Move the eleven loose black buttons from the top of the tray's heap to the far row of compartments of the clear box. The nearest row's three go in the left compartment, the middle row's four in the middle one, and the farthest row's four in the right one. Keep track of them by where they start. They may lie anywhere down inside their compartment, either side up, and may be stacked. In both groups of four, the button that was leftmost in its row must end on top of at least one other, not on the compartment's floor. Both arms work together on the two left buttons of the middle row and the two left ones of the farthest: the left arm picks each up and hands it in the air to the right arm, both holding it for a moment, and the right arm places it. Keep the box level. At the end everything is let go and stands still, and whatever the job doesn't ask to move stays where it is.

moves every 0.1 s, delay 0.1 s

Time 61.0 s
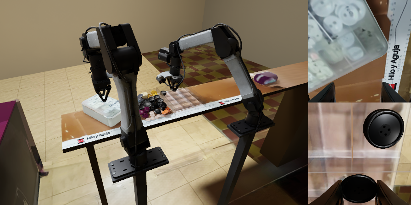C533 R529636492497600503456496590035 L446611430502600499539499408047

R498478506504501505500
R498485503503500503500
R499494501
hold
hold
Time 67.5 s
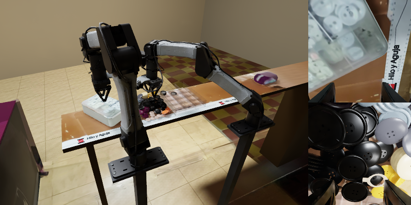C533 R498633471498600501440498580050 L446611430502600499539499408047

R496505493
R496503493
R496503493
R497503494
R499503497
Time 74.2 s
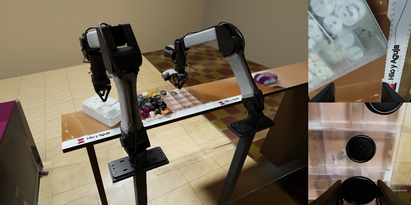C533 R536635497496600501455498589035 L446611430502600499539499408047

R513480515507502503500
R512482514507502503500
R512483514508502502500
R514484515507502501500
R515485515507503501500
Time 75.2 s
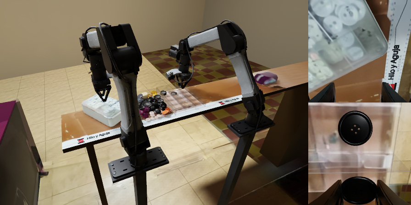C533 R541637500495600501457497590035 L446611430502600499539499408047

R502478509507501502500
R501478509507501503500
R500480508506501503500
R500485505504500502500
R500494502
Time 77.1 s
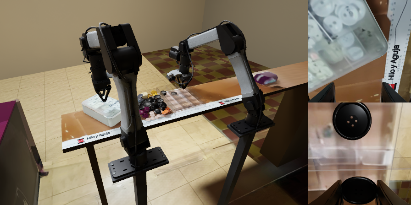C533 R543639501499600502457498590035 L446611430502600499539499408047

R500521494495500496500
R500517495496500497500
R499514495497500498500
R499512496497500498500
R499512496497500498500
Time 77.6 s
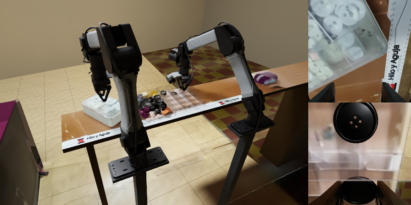C533 R543641501500600500457500590035 L446611430502600499539499408047

R499512496497500498500
R499512496497500498500
R498509496
R498504498
R498500500
R497498501
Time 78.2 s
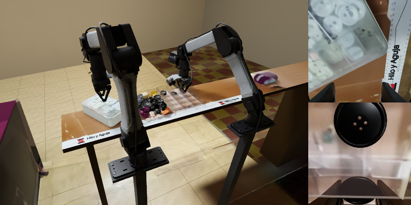C533 R544644500502600498457503590035 L446611430502600499539499408047

R497498501
R497499501
hold
hold
hold
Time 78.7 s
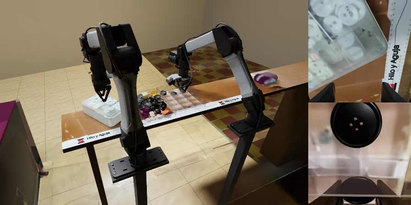C533 R543644500502600498458502591035 L446611430502600499539499408047

hold
hold
R499500499500500500514
R499500499500500500512
R499500499500500500507
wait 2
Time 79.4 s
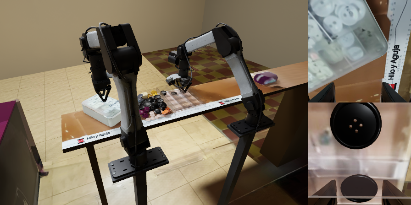C533 R543644500502600498458502591047 L446611430502600499539499408047

hold
R498486502503500503500
R496471505506500505500
R494452507510500509500
R492432509514500512500
R483435499511506510500
R475450487505512506500
R471468481501515503500
R470481478499519501500
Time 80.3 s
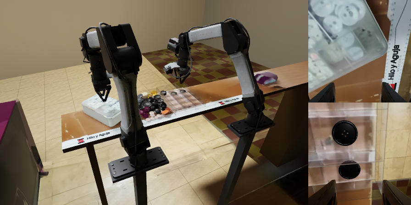C533 R534625498492599508464490593047 L446611430502600499539499408047

R470491480499521500500
R471500480498522499500
R471502479497522498500
R470500480498523498500
R470499482499523499500
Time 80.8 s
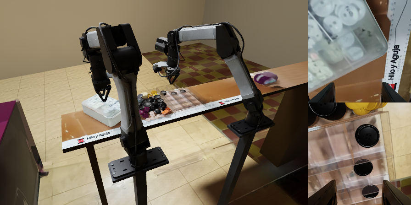C533 R520623487494600504485495599047 L446611430502600499539499408047

R470504482499523499500
R471508482498523499500
R474511484498522499500
R483508490499517499500
R490511494500514499500
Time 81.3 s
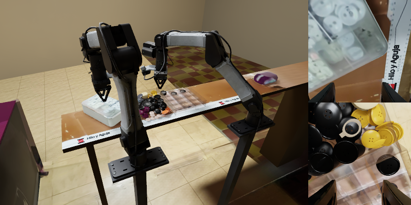C533 R508626478497600502508498600047 L446611430502600499539499408047

R494512498500512499500
R496515498499511499500
R495515498499509499500
R494513498500508500500
R495511498500506500500
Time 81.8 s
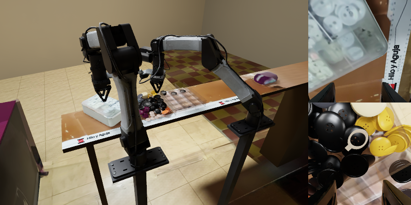C533 R506631476499600501520499598047 L446611430502600499539499408047

R495510498500505500500
R497511498499505499500
R497512499499505500500
R496510500500504500500
R497505500500503500500
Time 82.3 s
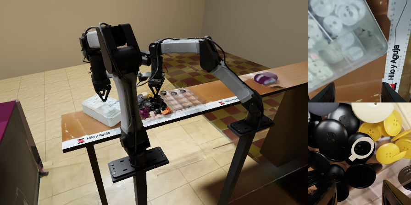C533 R504634475499600500526500597047 L446611430502600499539499408047

R500505499
R499503500
hold
hold
hold
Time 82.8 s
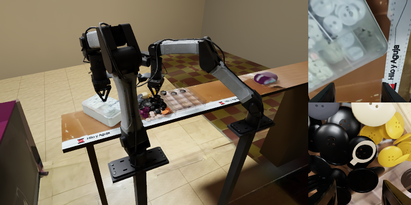C533 R504635475499600500527501596047 L446611430502600499539499408047

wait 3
R501504502
R503507503500500499500
R504508503
R506511502499500497500
R506513501499500496500
R507515501499500496500
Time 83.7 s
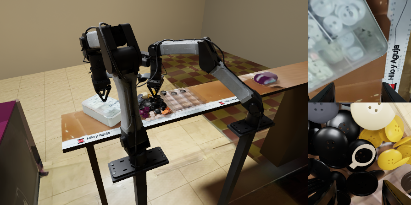C533 R503636475499600500527501596047 L446611430502600499539499408047

R506514501499500496500
R506511501499500497500
R506509502499500497500
R505506502
R505504502
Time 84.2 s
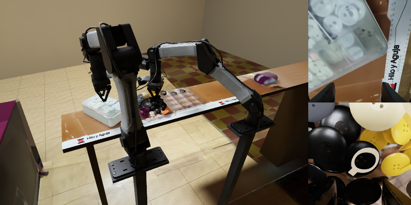C533 R504639474502600499527501596047 L446611430502600499539499408047

R505504502
R505504502
R505504502
R504504501
R503504500
R503503500
R503503500
R503503499
R503503500
R503503500
R503503499
R502503500
R503503500
R502503500
R502503500
R502503500
R502503500
R502503500
R502503499500500499482
R502503499500500499482
R502503499499500499491
R501501499499500500494
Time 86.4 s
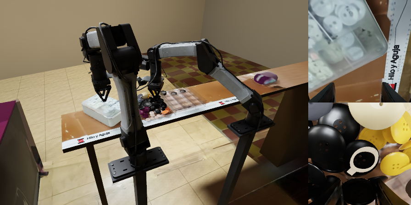C533 R504639475502600499527500596035 L446611430502600499539499408047

R501501499499500500494
R501501500499500499494
R500493500500500501504
R497484502502500504500
R495468503503500507500
R494451503505500510500
R505448512506494510500
R516446520506488510500
R521450524506486509500
R525459530507483508500
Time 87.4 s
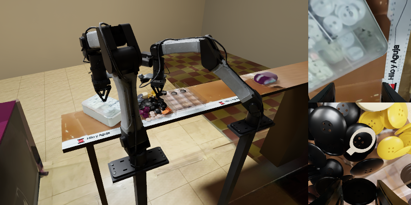C533 R511633477501600498519501598035 L446611430502600499539499408047

R526468530507480507500
R524471525507480506500
R524471526507479507500
R525470528508478507500
R523469527508479507500
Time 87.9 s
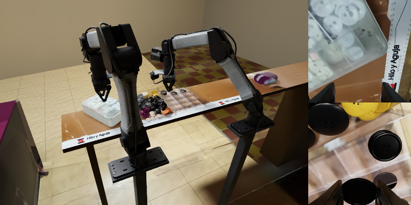C533 R524633486501600499498501600035 L446611430502600499539499408047

R524470528508479507500
R523473527508479506500
R522474525508480506500
R512473520508484506500
R508476517508486506500
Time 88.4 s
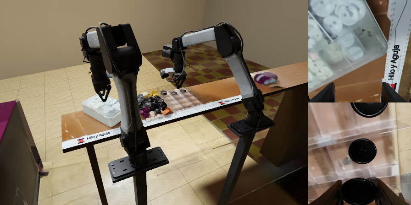C533 R537633495501600499476501597035 L446611430502600499539499408047

R505478515508488507500
R506480515507489506500
R505479515507491506500
R502477514508493507500
R501478512507494506500
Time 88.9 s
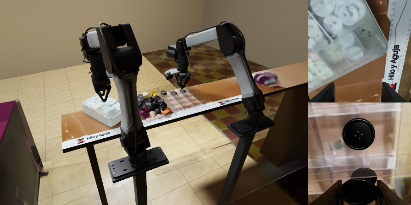C533 R541636498500600500464500593035 L446611430502600499539499408047

R500476512507494506500
R499475513508495506500
R500476513508495506500
R498475512507496506500
R496474511507498507500
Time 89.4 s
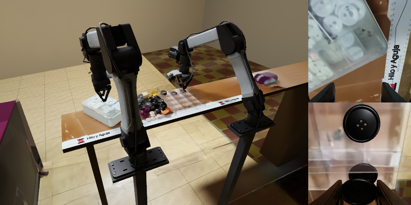C533 R544638499501600500458500591035 L446611430502600499539499408047

R494473511507499507500
R494473510507500507500
R493472509507500507500
R493472509507500507500
R494475508506500506500
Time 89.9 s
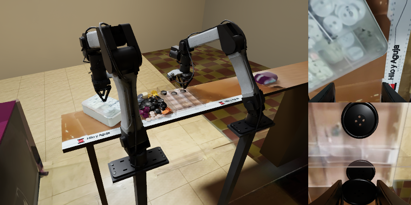C533 R543635500498600503458497590035 L446611430502600499539499408047

R495484505504500504500
R496493503
R497498502
R497498502
R497498502
R498498502
R498498502
R498498501
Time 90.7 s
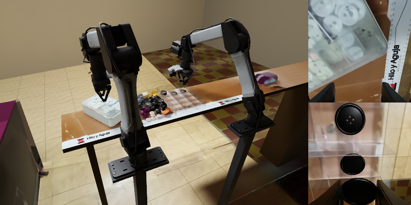C533 R543631502495600506458492590035 L446611430502600499539499408047

R498499501
hold
hold
hold
hold
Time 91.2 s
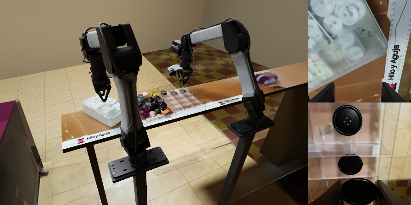C533 R542631502494600507458491590035 L446611430502600499539499408047

R501511498498501498500
R501518497496501496500
R501524497495501495500
R502528496494501495500
R503528494494502495500
R503522495495502495500
R503520495495502496500
R503520495495502496500
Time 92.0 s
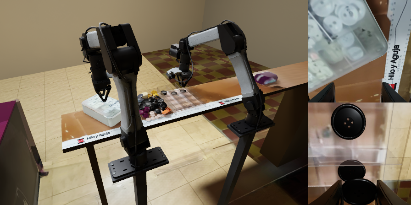C533 R542636502497600503458496591035 L446611430502600499539499408047

R503520494495501496500
R503521494495501496500
R503520494495501496500
R503517495496501496500
R503514495497501497500
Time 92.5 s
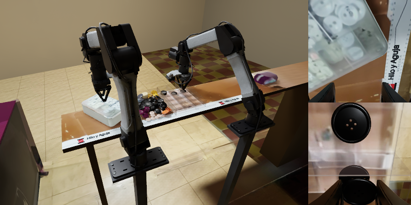C533 R543640501499600500458499591035 L446611430502600499539499408047

R502511496497502497500
R502511496497501497500
R502511496497501497500
R503512495497501497500
R503510495497501497500
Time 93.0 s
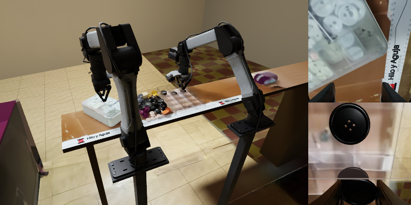C533 R543641501500600500458500591035 L446611430502600499539499408047

R502506496
R501503497
R501501499
hold
hold
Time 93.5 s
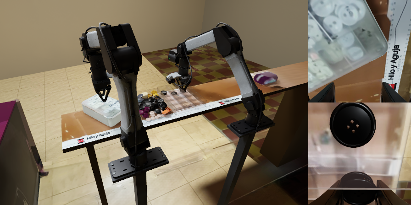C533 R543642501502600498459502591035 L446611430502600499539499408047

R500500500501500500516
R500500500501500500516
R501500500500500500510
hold
hold
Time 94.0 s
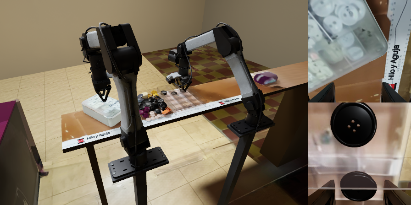C533 R543642501502600498459502591049 L446611430502600499539499408047

hold
R498488502503500502500
R497475504505500504500
R495456506509500508500
R493438509513500511500
R484441497511500509500
R478456483506500505500
R472473474
R468482469501500501500
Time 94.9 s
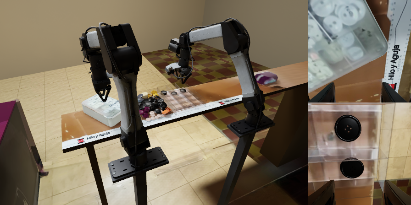C533 R537628497495600506458492590049 L446611430502600499539499408047

R468485471501502501500
R469487473
R469492472500503501500
R470497471499502500500
R470500471498502499500
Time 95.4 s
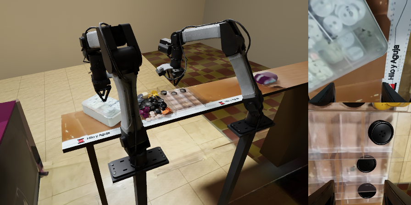C533 R525624485494600505457493590049 L446611430502600499539499408047

R470503470498502499500
R469505471498503499500
R472506472499503499500
R480504481
R486508486499502500500
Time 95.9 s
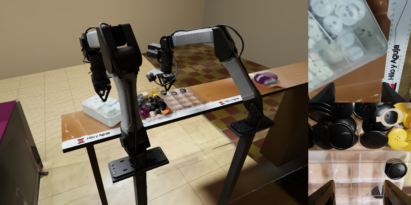C533 R514626472497600503457496590050 L446611430502600499539499408047

R489510491
R489513491
R489513490499501500500
R490512491
R492511492
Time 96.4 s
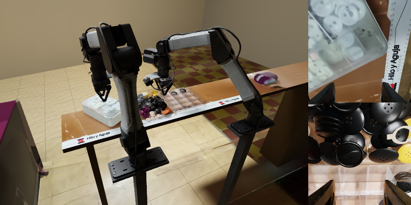C533 R512630469499600502459498591050 L446611430502600499539499408047

R492510493
R493510493499500500500
R494512492
R495512492
R495508494
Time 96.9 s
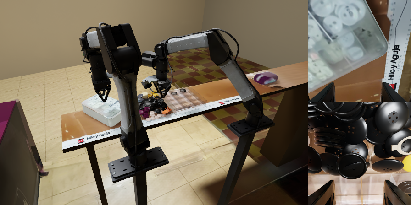C533 R511633468500600501459499591050 L446611430502600499539499408047

R495504495
R496504496
R496503496
R497504496
R496503496
R497503496
R499503497
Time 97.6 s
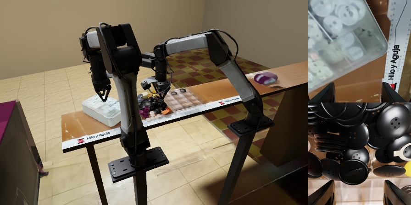C533 R510634467499600502459498591050 L446611430502600499539499408047

R499501499
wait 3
R501505499499500499500
R502508499499500498500
R502511499499500497500
R502510499499500497500
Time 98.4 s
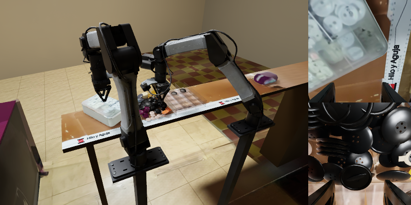C533 R510636466500600500459500591050 L446611430502600499539499408047

R502509499
R501507499499500498500
R501507499
R501506499
R501502499
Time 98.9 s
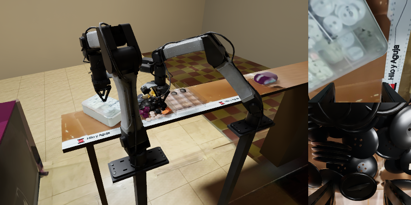C533 R510639466503600499459502591050 L446611430502600499539499408047

hold
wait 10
R501501499500499499479
R501501499500499499479
R501501499499499499489
R501501499499499499494
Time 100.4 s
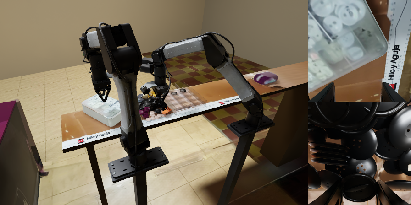C533 R510639466502600499459501591035 L446611430502600499539499408047

R501501499499499499494
R500501499499500499494
R498493500500500502504
R496485501501500504500
R495470502503500507500
R493456502504500511500
R492452503505500511500
R502452515505500510500
R513458527505500508500
R517465531504500506500
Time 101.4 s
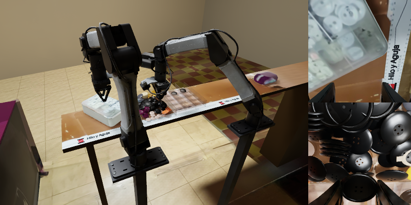C533 R509632467496600501458498591035 L446611430502600499539499408047

R524471538504501504500 L513503507501504500500
R525476538504500504500 L526506513501509501500
R526479537504499503500 L537509517501512500500
R519479527504499503500 L528506511501509500500
R519479528504499504500 L527505511501508500500
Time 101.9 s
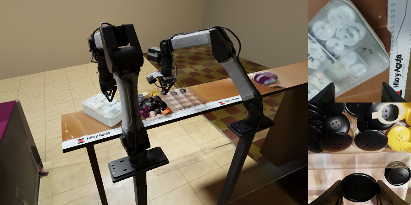C533 R518631479497600501460498592035 L454614435501600499528498404047

R521479530505499504500 L531506513502509501500
R525479537505499504500 L539507517502512501500
R518478531505500505500 L528505510501508500500
R516485529506499505500 L527505510501507500500
R516491528506499505500 L531508513501509500500
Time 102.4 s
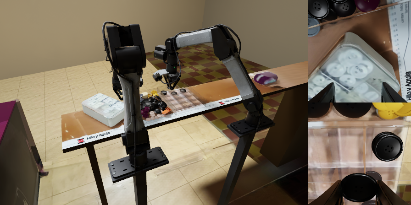C533 R525632488498600501460498591035 L465616441500600501515501401047

R520496531505499504500 L539511516501511500500
R517491527505500503500 L528510509499508500500
R510485519505500504500 L526515509498507500500
R504483511505499504500 L529519511498509500500
R502483508504499503500 L534521514498511500500
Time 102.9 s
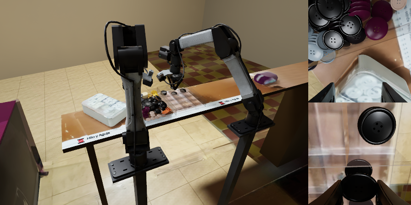C533 R529636493497600501459498591035 L478617448500600505500505400047

R501481509505500503500 L526518508497508500500
R501481509505500504500 L515521504497506500500
R501481509505501504500 L508523503499506500500
R502485508504501503500 L507526500498506501500
R503493505 L507526497496507501500
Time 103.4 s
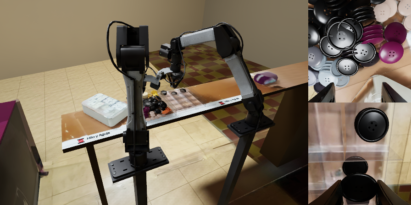C533 R529631495493600505459493591035 L484623451500600507491507401047

R502501503 L506523497496507501500
R501503501 L504520497497506500500
R501503501 L504518496497506500500
R501503500 L505518496497506501500
R500503500 L505518496497505500500
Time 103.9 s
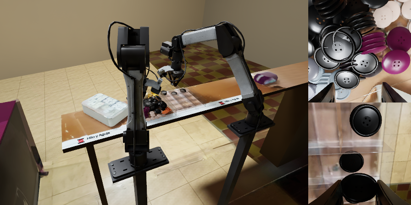C533 R529630495494600506459492591035 L485628452501600507485507401047

R500503500 L505518496497505500500
R500503500 L504515496497504500500
R500503500 L504512496496503500500
R500503500 L504510496497503500500
R500503500 L503510497497503500500
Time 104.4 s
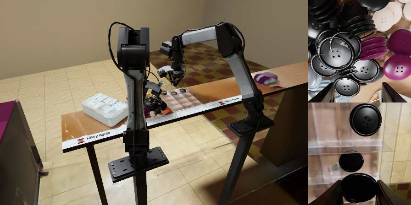C533 R529630495494600506459492591035 L486630452501600506483506402047

R500503500 L503509497497502500500
R500503500 L503509497497502500500
R500503500 L503507497
R500503500 L502504498
R500502500 L501502499
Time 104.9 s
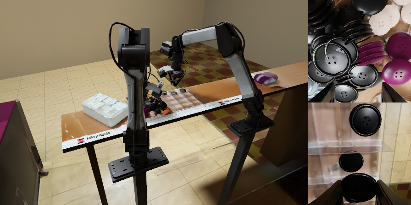C533 R529630496494600506459492591035 L487632451501600504481504402047

R500502500
hold
hold
hold
hold
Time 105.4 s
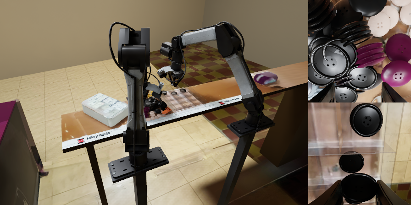C533 R529631495494600505459493591035 L487632451501600504481504402047

hold
R501509499498500498500 L499507498498500500500
R501517498497500497500 L499512497496500500500
R501521498496500496500 L499515496495500500500
R501518498497500497500 L498512496495500500500
R500512499498500498500 L498509497496500500500
R499507500 L498506499
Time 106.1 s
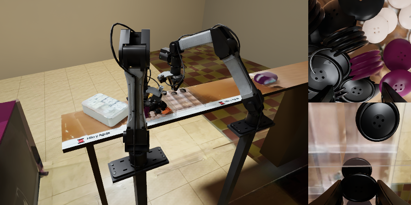C533 R531638494499600501459499591035 L487637450501600498481498402047

R499506500499500499500 L498503499
R499506500 L498503499
R500507500499500499500 L498504499
R500507499499500499500 L498503499
R499506499 L498503499
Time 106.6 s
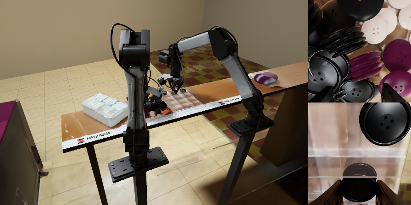C533 R531642494502600499459502591035 L487637450501600498481498402047

R499504500 L499503499
L499503499
L499503500
L499503500
L500503500
L500503499
L500503499
L500503499
L500503499
L499503499
L499503499
